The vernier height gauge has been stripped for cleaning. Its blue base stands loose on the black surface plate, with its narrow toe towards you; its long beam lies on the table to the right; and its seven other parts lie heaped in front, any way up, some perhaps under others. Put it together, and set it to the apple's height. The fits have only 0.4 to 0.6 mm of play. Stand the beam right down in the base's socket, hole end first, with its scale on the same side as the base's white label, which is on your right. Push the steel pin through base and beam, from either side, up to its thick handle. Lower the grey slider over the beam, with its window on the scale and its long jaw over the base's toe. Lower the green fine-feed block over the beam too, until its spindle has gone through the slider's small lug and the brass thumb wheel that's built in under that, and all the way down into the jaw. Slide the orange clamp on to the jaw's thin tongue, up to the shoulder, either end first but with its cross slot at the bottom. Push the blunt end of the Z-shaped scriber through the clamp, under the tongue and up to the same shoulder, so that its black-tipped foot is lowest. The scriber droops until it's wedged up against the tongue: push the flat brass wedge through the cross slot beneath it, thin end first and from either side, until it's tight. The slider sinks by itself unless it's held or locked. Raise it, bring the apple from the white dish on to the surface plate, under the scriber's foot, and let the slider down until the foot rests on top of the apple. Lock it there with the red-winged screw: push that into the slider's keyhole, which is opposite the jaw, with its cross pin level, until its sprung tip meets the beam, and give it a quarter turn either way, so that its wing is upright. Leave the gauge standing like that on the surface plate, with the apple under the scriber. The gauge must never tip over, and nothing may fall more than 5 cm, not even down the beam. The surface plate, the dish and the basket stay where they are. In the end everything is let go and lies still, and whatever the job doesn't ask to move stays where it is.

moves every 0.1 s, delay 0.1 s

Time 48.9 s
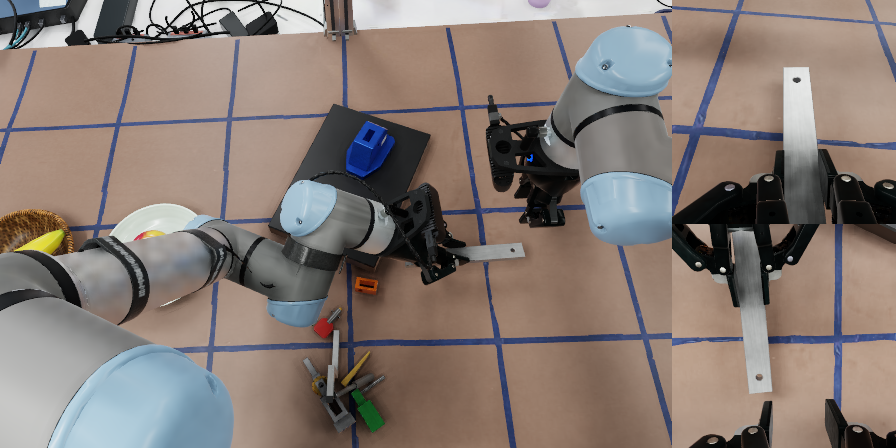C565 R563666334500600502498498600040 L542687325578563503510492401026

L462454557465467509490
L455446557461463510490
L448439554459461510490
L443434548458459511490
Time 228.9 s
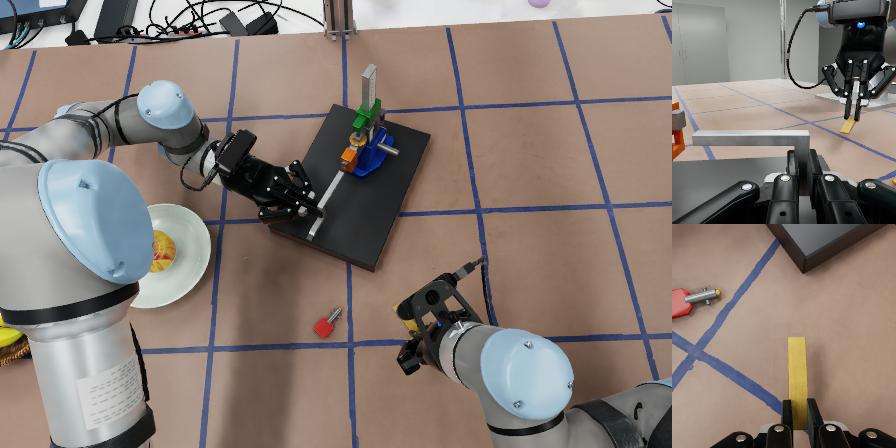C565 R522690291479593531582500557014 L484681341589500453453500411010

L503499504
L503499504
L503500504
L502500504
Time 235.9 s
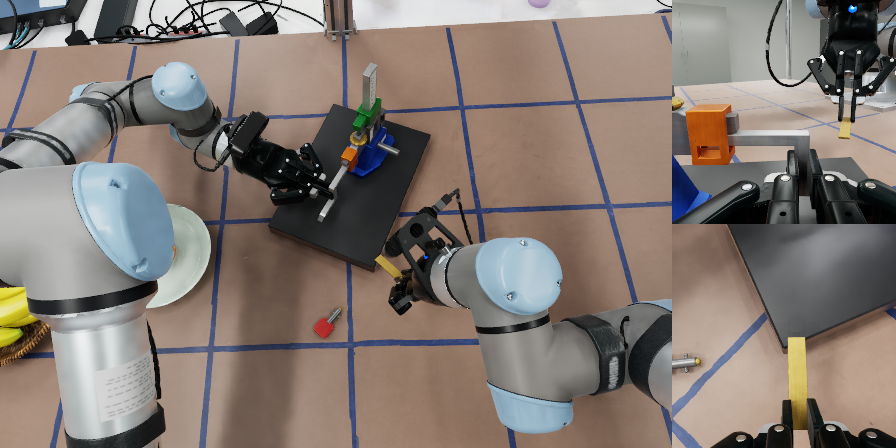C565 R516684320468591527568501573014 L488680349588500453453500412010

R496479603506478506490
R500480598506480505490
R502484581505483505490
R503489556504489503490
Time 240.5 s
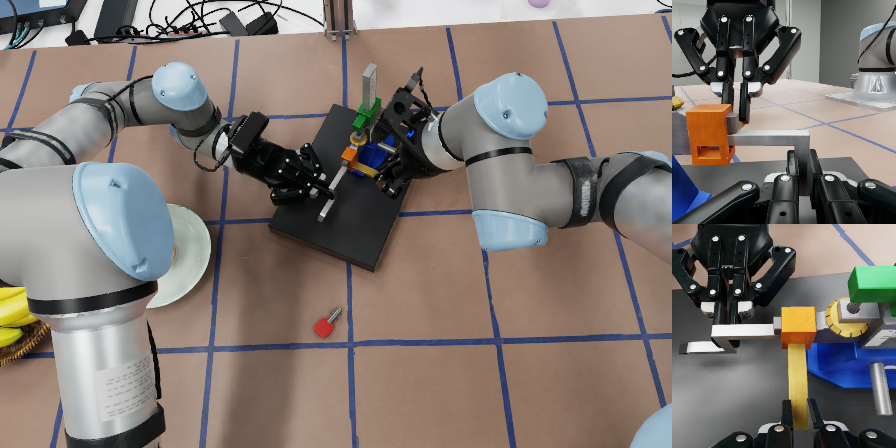C565 R509676356457587524548500587014 L488680349588500453453500412010

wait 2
R499500501
R497500502
R496500503
R495500503
R494499504
R494499504
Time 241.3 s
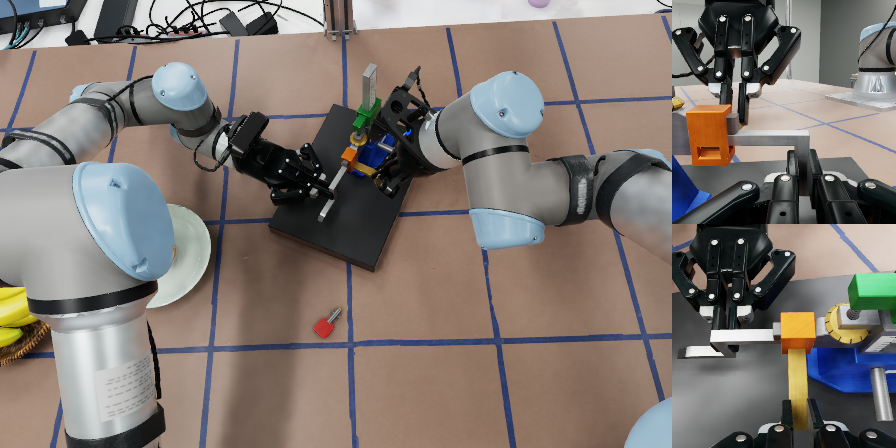C565 R508676356457587524548500587014 L488680349588500453453500412010

R494499504
R494500503
R495500503
R495500503
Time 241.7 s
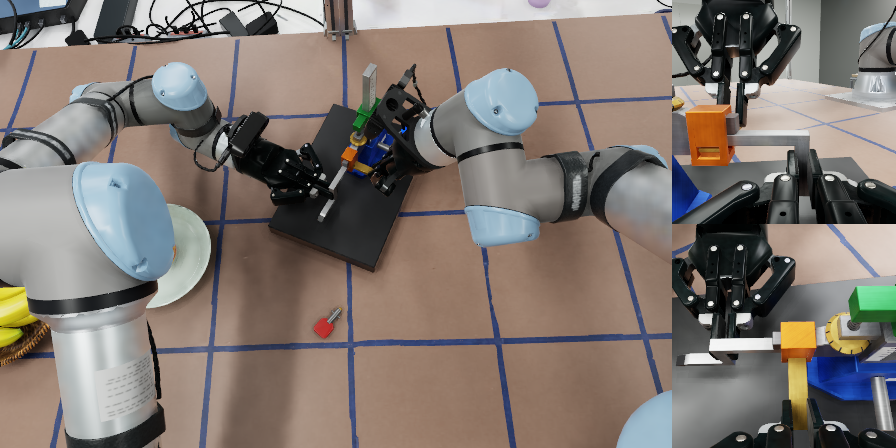C565 R506676357457587524548500587014 L488680349588500453453500412010

R496500502
R496500502
R496500502
R496500502
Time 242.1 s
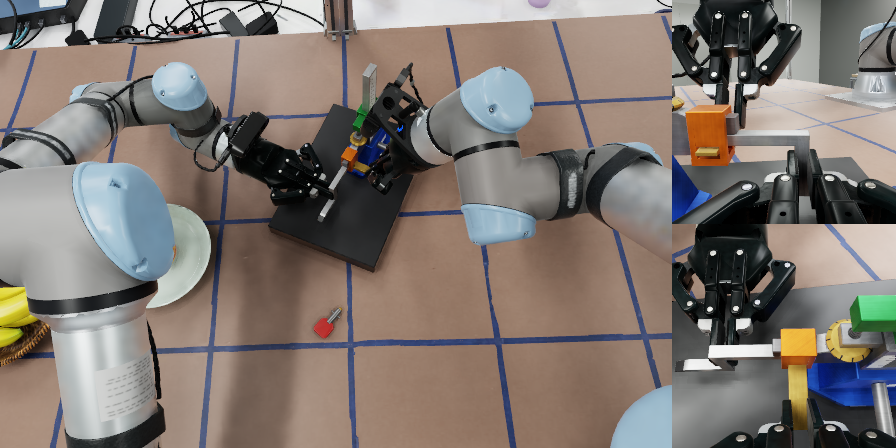C565 R505676358457587524549500587014 L488680349588500453453500412010

R496500502
R497500502
R497500502
R497500502
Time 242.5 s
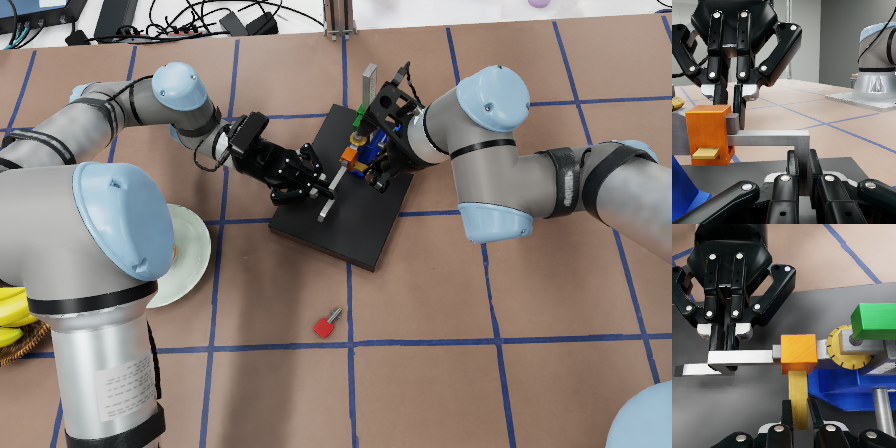C565 R504676358457587524548500587014 L488680349588500453453500412010

R497500502
R497500502
R497499501
R497499501
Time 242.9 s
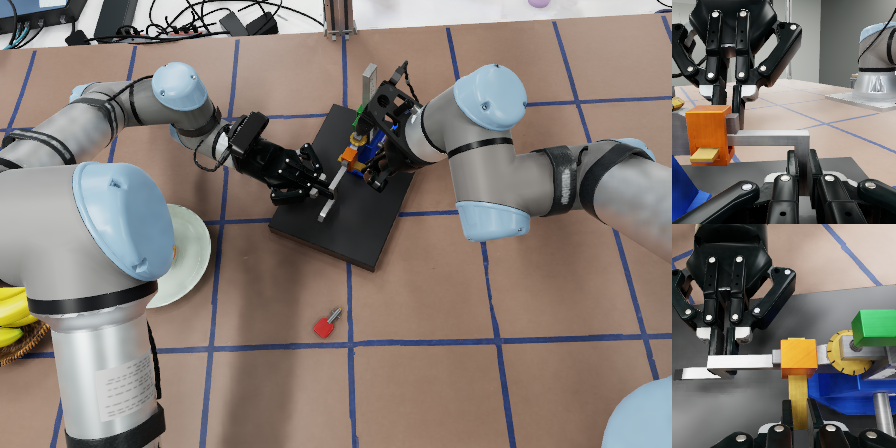C565 R503676359457587524548500587014 L488680349588500453453500412010

R497499501
R497499502
R498499501
R498499501
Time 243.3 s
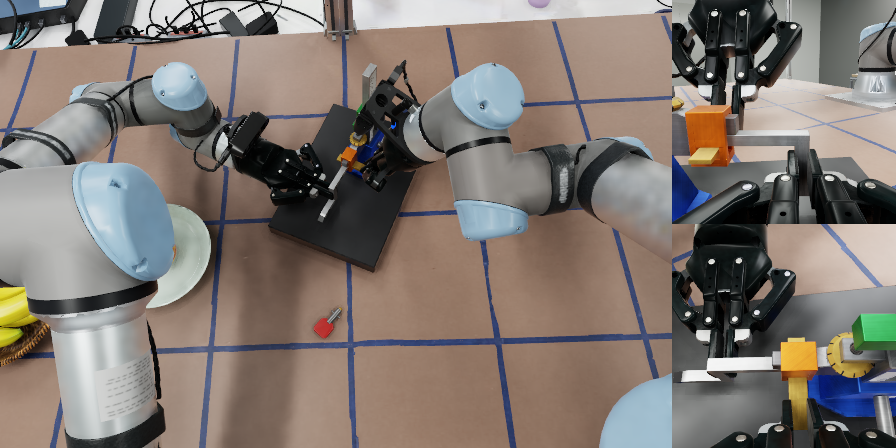C565 R503676359457587524549500587014 L488680349588500453453500412010

hold
hold
R499499500501500500514
R499499500501500500512
R499499500501500500512
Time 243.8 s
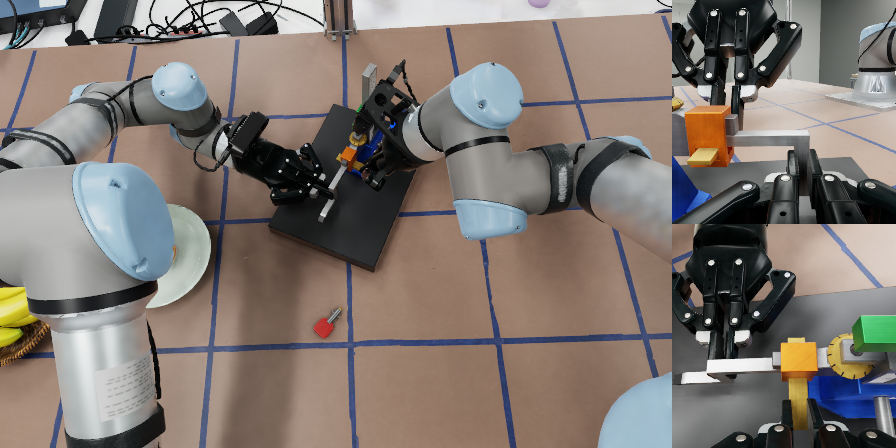C565 R503676359457587524549500587014 L488680349588500453453500412010

R499499500500500500512
R503494498500500500507
R506490496
R508485495
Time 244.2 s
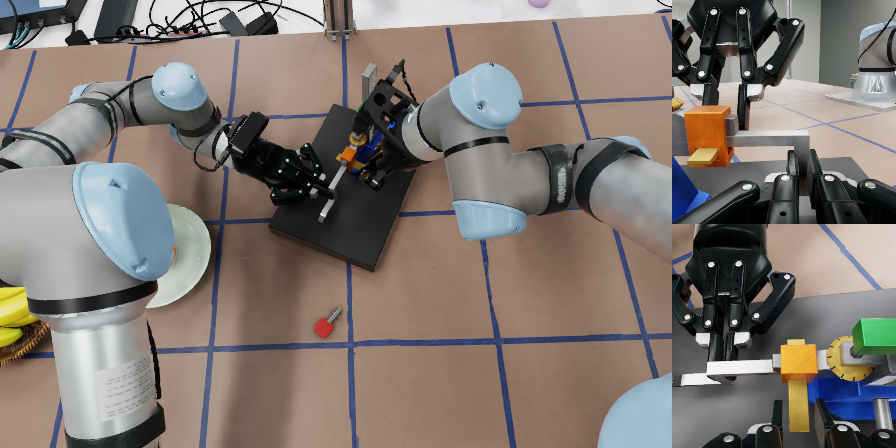C565 R502676359457587524549499587025 L488680349588500453453500412010

R511480494
R512479493
R512478493
R512478493
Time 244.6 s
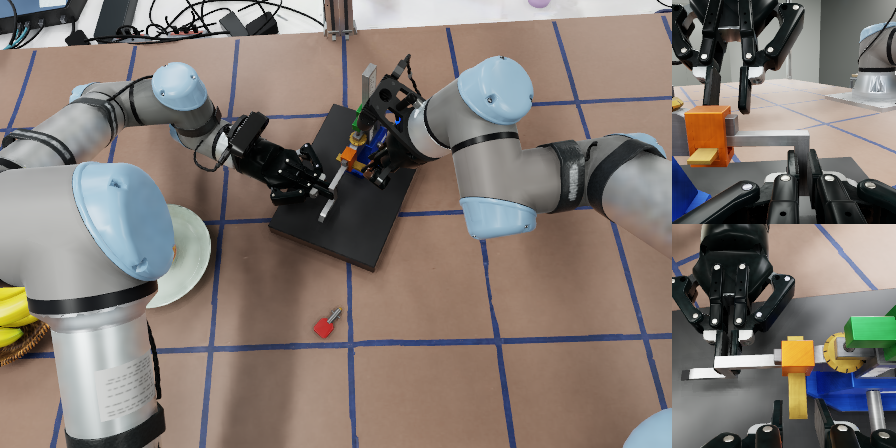C565 R505672358457587524549499587025 L488680349588500453453500412010

R510483495
R507488496
R504493497
R503496498
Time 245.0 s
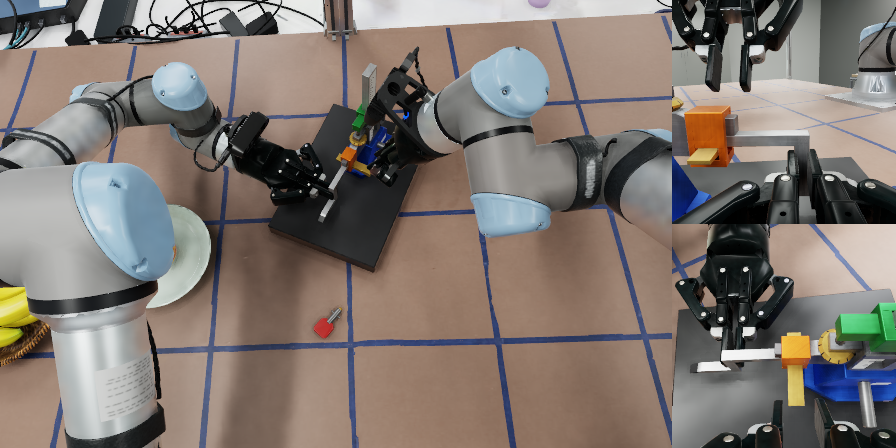C565 R507668357457587524549499587025 L488680349588500453453500412010

R502498499
hold
hold
hold
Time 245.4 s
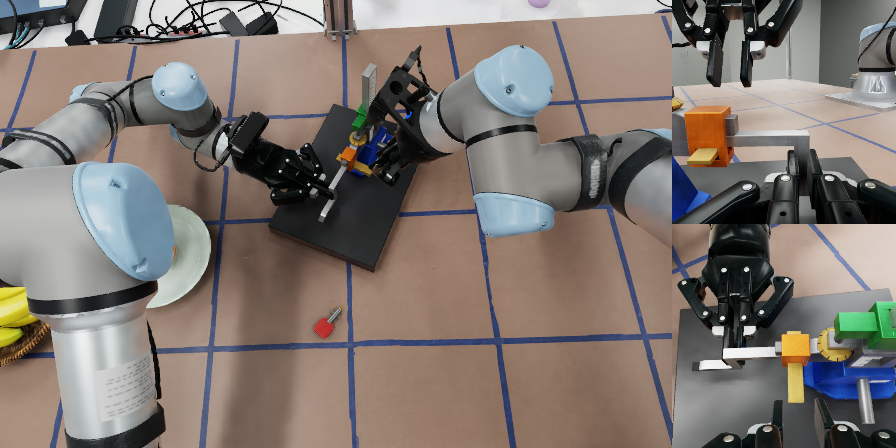C565 R507667357457587525549499587025 L488680349588500453453500412010

hold
hold
L500500500500500500514
L500500500500500500512
L500500500500500500512
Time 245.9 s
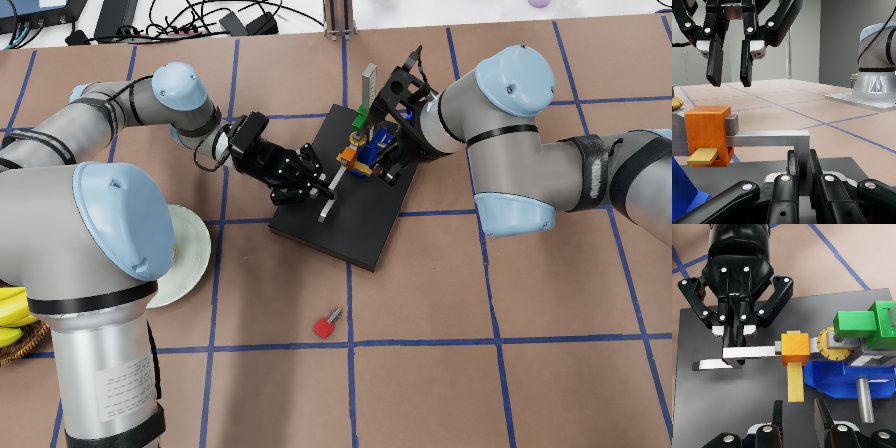C565 R507667357457587525549499587025 L488680349588500453453500412010

L500500500500500500512
L499500500500500500509
hold
hold
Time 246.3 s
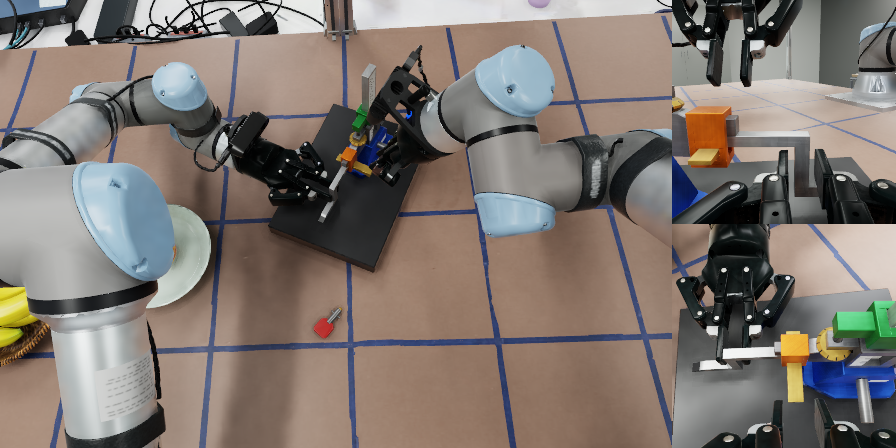C565 R507667357457587525549499587025 L488680349588500453453500412021

hold
L490500505
L473500515
L464500520
L468501518
L477501513
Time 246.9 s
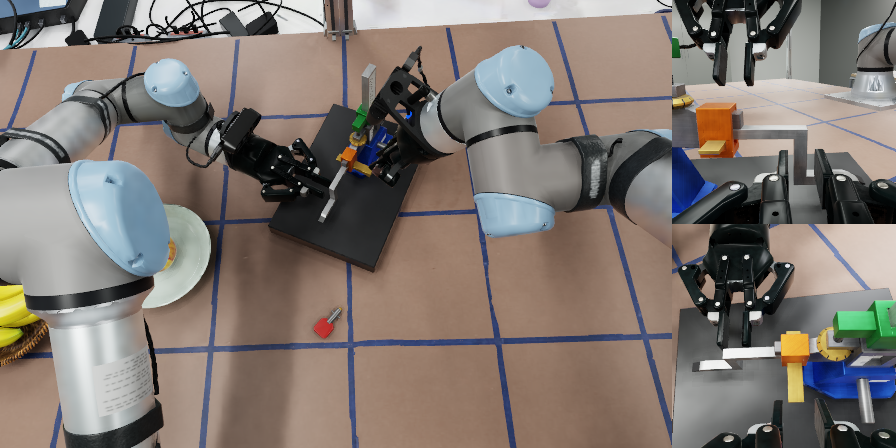C565 R507667357457587524549499587025 L484680352588500453453500412021

L487501507
L493501503
L497500501
hold
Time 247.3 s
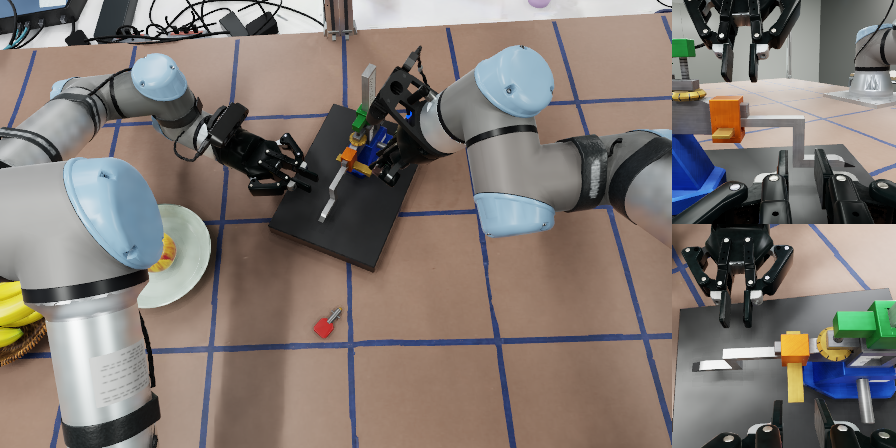C565 R507667357457587525549499587025 L479680354588500453453500412021

L502500499
L503500499
L503500499
L503500499
L503500499
hold
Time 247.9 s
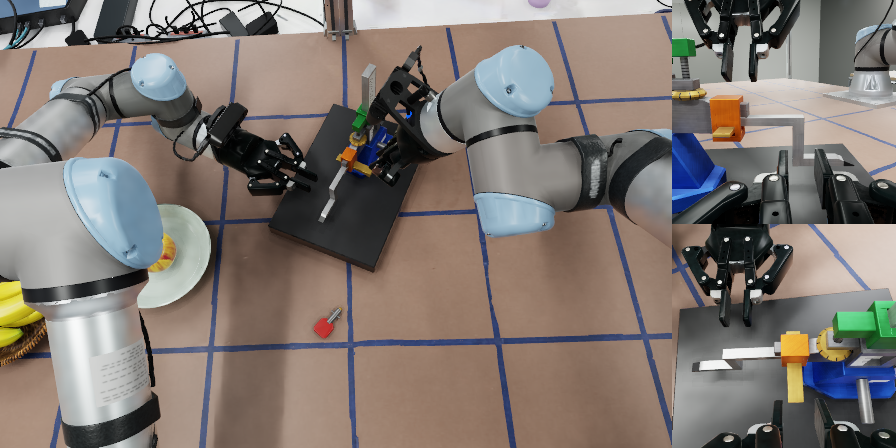C565 R507667357457587525549499587025 L479680354588500453453500412021

hold
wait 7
L489499501501502501500
L462498501503505502500
L424498502506508505500
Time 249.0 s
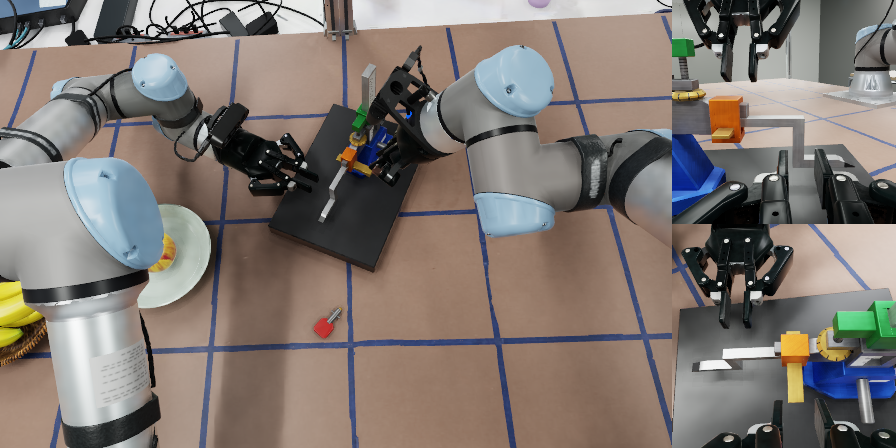C565 R507667357457587525549499587025 L479680354588500453453500412021

L387499501509512509500
L361501499511514513500
L385502498509511511500
L388504496508510512500
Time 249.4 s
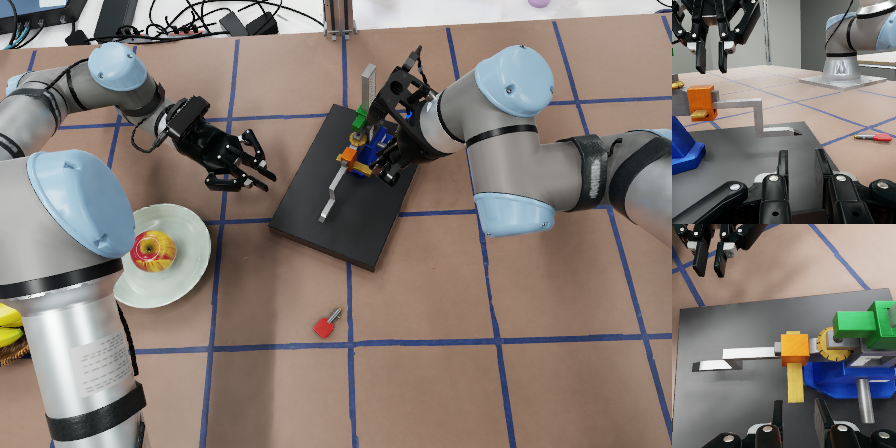C565 R507667357457587525549499587025 L452679354583510445444503417021

L410504496506508510500
L436503497504505508500
L459502498503503505500
L478502499502502503500
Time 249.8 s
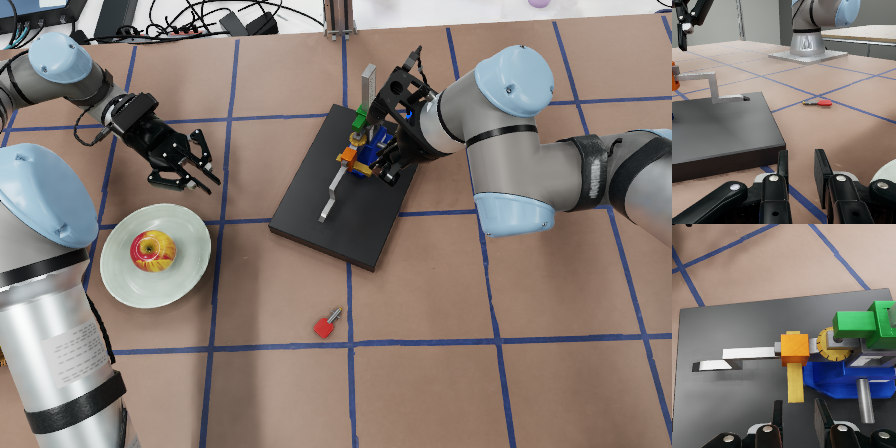C565 R507667357457587525549499587025 L433680353578518441439502420021

L489501499
L495501500
L498500500
hold
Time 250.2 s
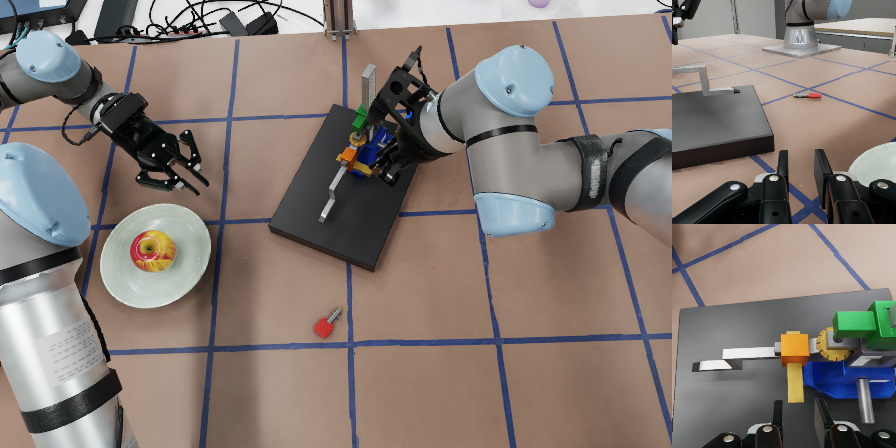C565 R507667357457587525549499587025 L429680353577521440438502421021

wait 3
L492502495501501501500
L469506484504505504500
L439511468507510509500
L412516455510514513500
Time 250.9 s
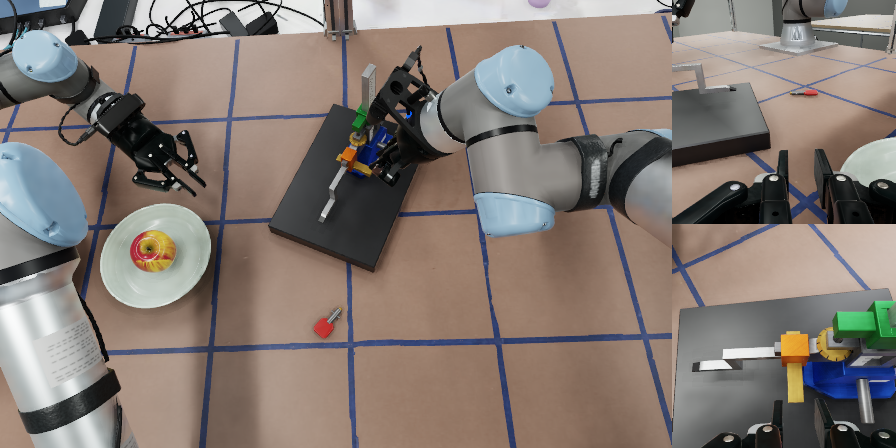C565 R507667357457587525549499587025 L425681351575524439436503423021

L401518449511515515500
L411516455510513514500
L436511467507509510500
L460507479504506507500
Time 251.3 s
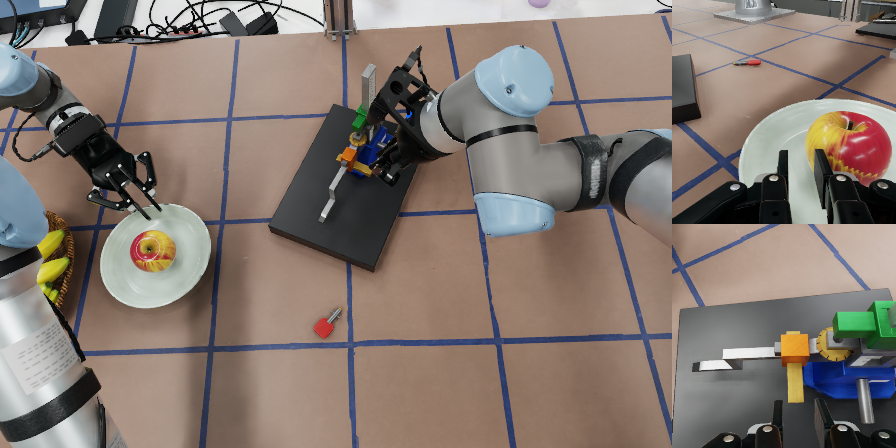C565 R507667357457587525549499587025 L406684341566536434428501430021

L479504488502503504500
L490502494
L496501497
L498501498
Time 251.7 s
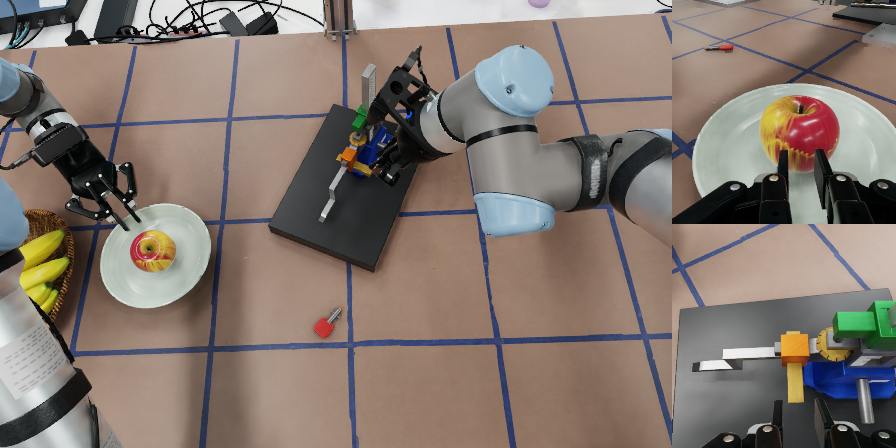C565 R507667357457587525549499587025 L398686337561541432426500433021

hold
hold
hold
hold
